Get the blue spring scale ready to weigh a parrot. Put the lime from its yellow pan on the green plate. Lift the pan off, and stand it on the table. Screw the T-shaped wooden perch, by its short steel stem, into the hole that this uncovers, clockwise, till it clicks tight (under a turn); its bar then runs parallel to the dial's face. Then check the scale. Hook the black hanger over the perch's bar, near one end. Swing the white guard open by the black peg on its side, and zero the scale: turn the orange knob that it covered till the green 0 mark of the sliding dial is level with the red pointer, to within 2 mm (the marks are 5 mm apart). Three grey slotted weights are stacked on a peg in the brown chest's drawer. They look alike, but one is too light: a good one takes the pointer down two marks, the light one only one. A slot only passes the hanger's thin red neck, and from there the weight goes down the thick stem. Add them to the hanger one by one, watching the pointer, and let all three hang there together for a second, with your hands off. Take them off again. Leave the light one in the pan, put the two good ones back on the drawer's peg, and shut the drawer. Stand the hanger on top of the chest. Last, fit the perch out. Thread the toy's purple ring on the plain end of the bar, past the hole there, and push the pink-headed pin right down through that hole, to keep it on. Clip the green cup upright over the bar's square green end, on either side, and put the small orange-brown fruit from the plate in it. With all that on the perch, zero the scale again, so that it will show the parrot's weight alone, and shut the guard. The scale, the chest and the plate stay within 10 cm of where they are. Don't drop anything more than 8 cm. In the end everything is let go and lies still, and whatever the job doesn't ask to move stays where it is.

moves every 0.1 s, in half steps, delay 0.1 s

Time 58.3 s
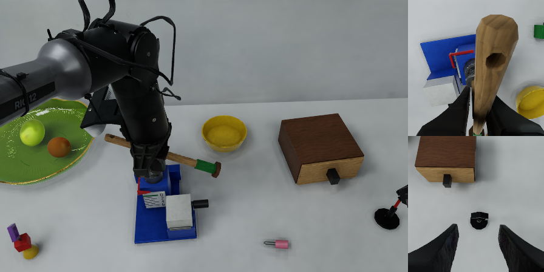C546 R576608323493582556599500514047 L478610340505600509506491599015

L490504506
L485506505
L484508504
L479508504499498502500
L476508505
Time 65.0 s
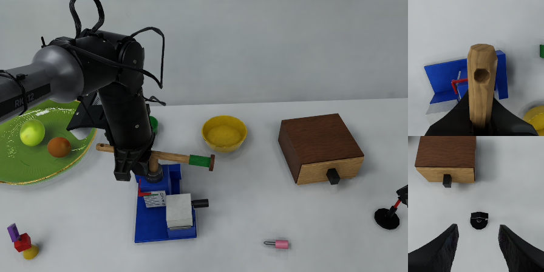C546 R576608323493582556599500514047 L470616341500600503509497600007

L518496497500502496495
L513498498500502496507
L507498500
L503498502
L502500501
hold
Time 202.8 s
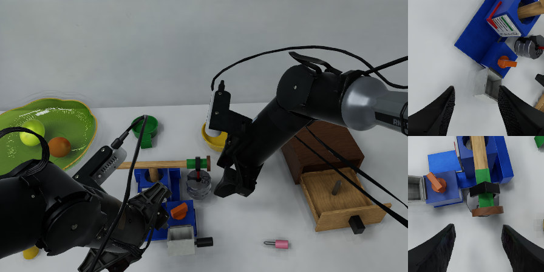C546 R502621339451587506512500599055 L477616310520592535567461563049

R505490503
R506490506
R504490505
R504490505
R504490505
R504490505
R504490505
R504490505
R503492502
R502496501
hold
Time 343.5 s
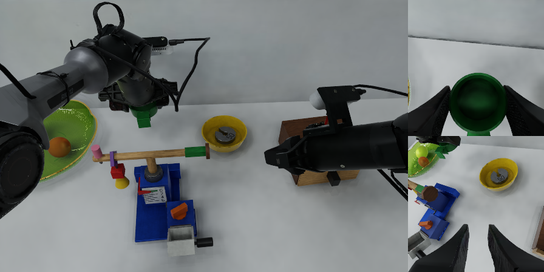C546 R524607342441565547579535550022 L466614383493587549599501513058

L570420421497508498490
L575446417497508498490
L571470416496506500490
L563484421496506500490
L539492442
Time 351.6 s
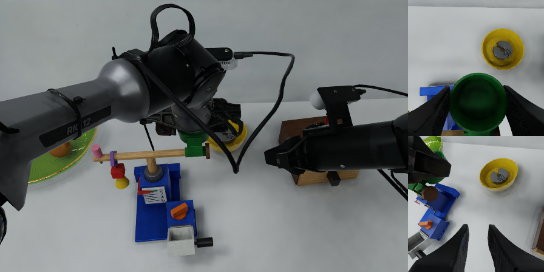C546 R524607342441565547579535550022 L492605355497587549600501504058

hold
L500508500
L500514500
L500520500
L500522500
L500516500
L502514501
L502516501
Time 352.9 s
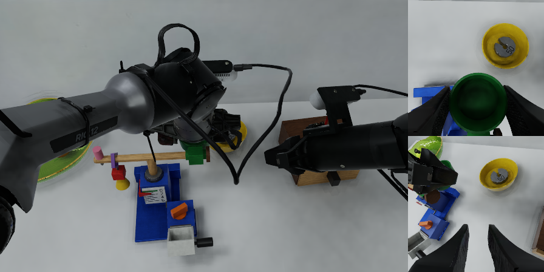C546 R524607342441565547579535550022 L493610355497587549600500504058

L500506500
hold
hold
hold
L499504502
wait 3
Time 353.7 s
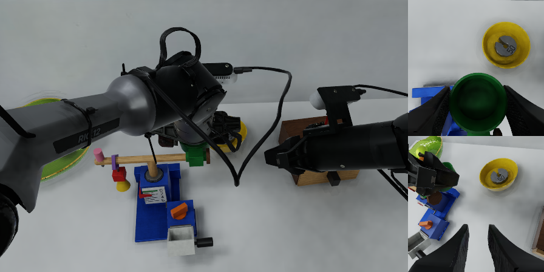C546 R524607342441565547579535550022 L493611355497587549600501504058

hold
L500494500
L500488500
L498490499
L498490499
L498490499500500500520
L498490499500500500520
L498490499500500500513
L498490499
L498492499
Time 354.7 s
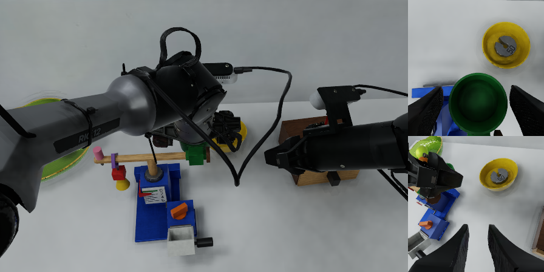C546 R524607342441565547579535550022 L493611355497587549600501504077

L498492499
L499460495
L498428487
L485408486
L471406485
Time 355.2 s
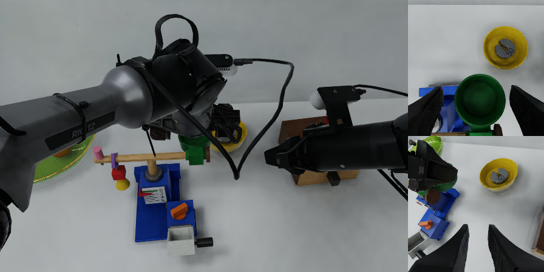C546 R524607342441565547579535550022 L492605355496587550600502504077

L446438493500500500496
L425468502
L409488509502498501500
L436498506
L441496509
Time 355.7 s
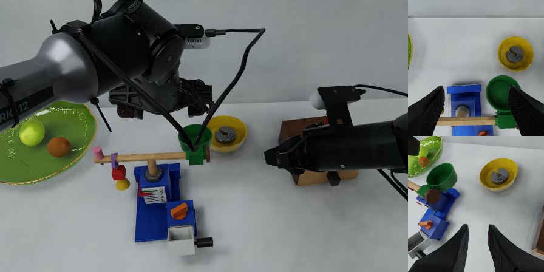C546 R524607342441565547579535550022 L480594354496586550600503504074

L436494511
L423494512502502497500
L441496509
L441498509504502498493
L436500511504502498492
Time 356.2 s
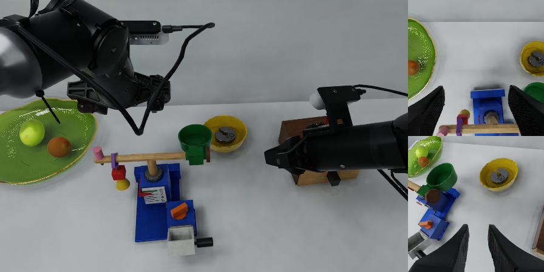C546 R524607342441565547579535550022 L466594357496586551600503504072

L425502513
L443500510
L444508509
L439516508502498497500
L427522510
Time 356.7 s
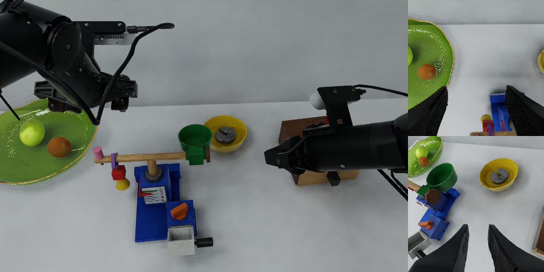C546 R524607342441565547579535550022 L453595359496586551600502503066

L444514509
L447520508501498498500
L443530510499496497500
L434540510
L447536508
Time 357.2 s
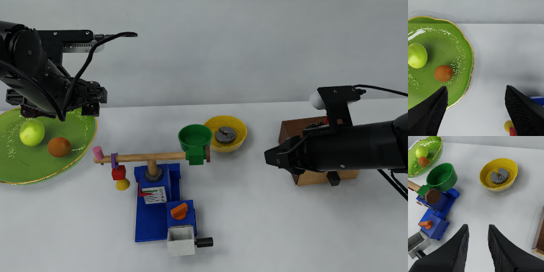C546 R524607342441565547579535550022 L440599360496586551600502504066

L449542507498496496500
L445546507498494496500
L442552507498494496500
L452544506
L466542506
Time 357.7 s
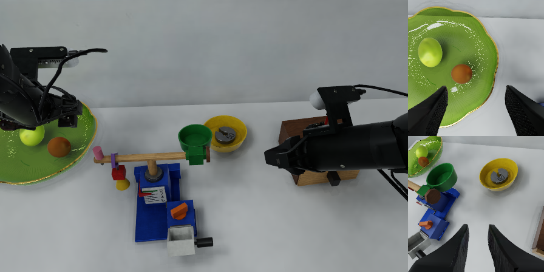C546 R524607342441565547579535550022 L428607361495587549600502507066

L476542505
L482542503
L485538502499496497500
L486532503
L489526503
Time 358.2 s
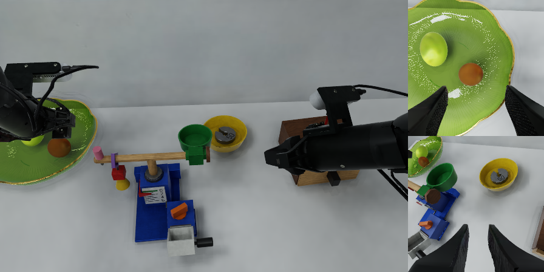C546 R524607342441565547579535550022 L424614362495587549600501507066

L489524503
L490524501
L490524501
L491522499
L493516500
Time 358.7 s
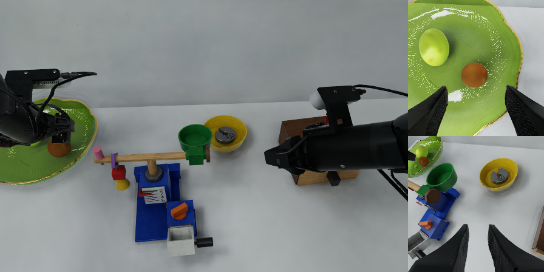C546 R524607342441565547579535550022 L422618362495587549600501507066

L496512500
L496508500
L497508498
L497508498
L498508499
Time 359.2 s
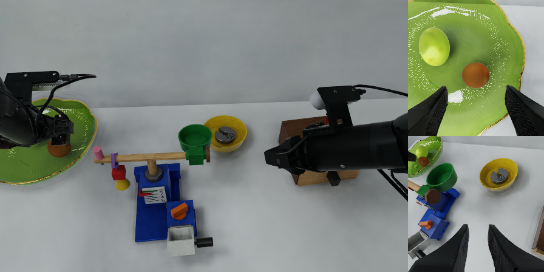C546 R524607342441565547579535550022 L422619362495587549600501507066

L498506499
L498506499
L498506499
L498506499
L498506499
L498506499
L498504499
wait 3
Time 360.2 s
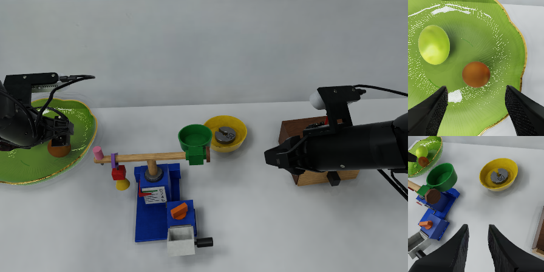C546 R524607342441565547579535550022 L422619362496587549600500509066

L499516518500482500493
L497528528498470499493
L496526530500470500500
L500522528502480501500
L499518525503490502500
L499516525503494502500
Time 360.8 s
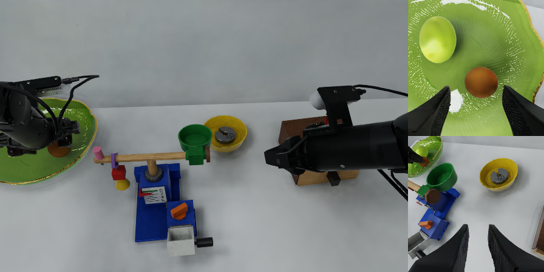C546 R524607342441565547579535550022 L420626365488588546597500525059

L501510522
L501506517
L502506515
L502506515
L501508517
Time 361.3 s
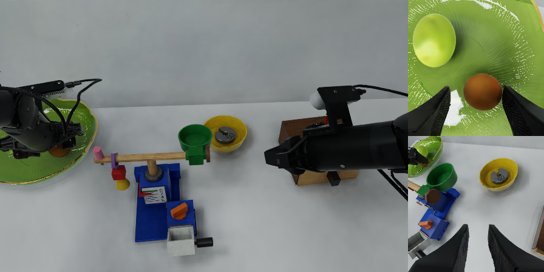C546 R524607342441565547579535550022 L419630367487588546596500528059

L501506517
L502502515
L503496511
L502492508
L502490508
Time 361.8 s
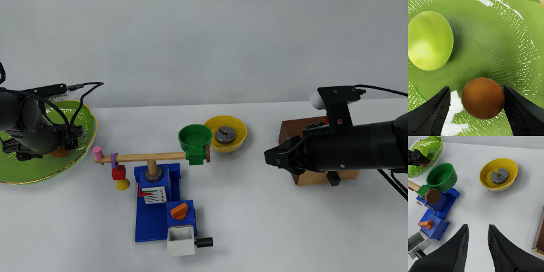C546 R524607342441565547579535550022 L419632369487588546596500528059

L502490508
L502492508
L502492508
L502490508
L502492508
L502492508
L502492508
L502490508
L502490508
L503492507
L504494505
L504494505
L504494505
L504494505
L502494504
L502496504
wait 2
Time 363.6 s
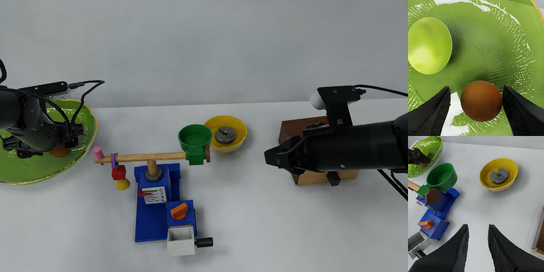C546 R524607342441565547579535550022 L420631370487587547596500527059

L502498501499500502495
L502498501499500502495
L500500500500500500492
L499502497500500500492
L500502496497500501492
L499502497497500501492
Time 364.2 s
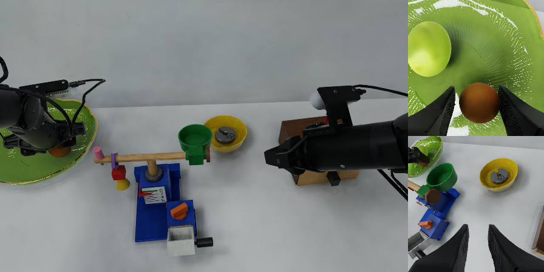C546 R524607342441565547579535550022 L420631370486587547596500527047

L498502496498500499492
L499502495498500499492
L499502495497500501492
L499504495497500501492
L498504496498500499495
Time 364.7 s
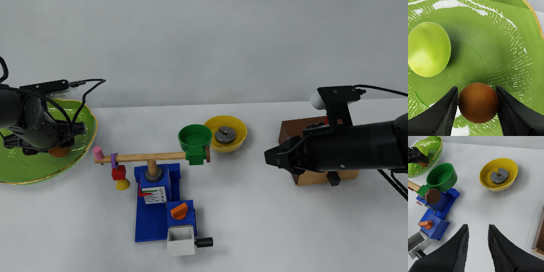C546 R524607342441565547579535550022 L420631370486587547596500527041

L499502495498500499506
L502466492
L506430490
L510400487
L514384488
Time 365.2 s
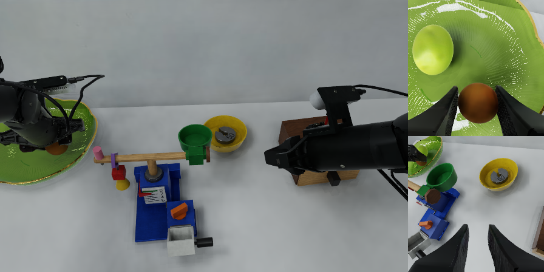C546 R524607342441565547579535550022 L420625370486587547596501527041

L533390484500504500500
L547400479498510499500
L564420475498516499500
L574438474498520499500
L577450476499520497500
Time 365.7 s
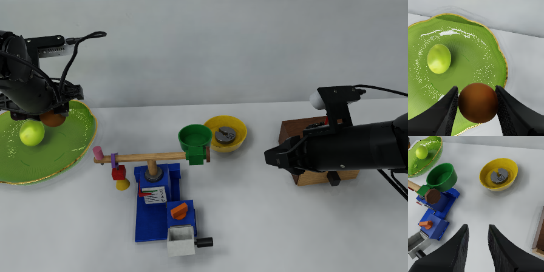C546 R524607342441565547579535550022 L427605368488587548598502521041

L582456476499522497500
L582456476501522498500
L582458476501522498500
L583460477501522498500
L584464476501522498500
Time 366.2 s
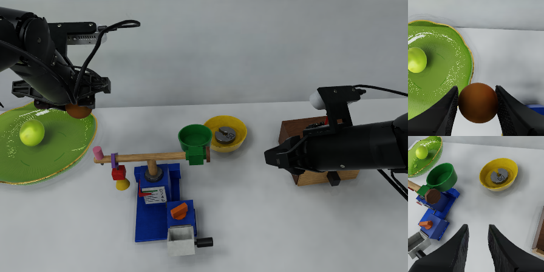C546 R524607342441565547579535550022 L443597364496586550600502506041

L584466476501520498500
L584472476501518498500
L587478475499516497500
L584482476498514499500
L583490477498512499500
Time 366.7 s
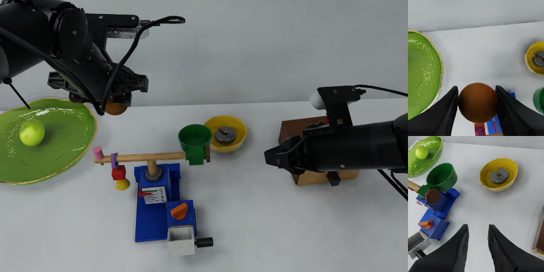C546 R524607342441565547579535550022 L461593360504586551600500492041

L582498479497510501500
L579506480497508501500
L578512479495506501500
L571514482495504501500
L561512483496504502500
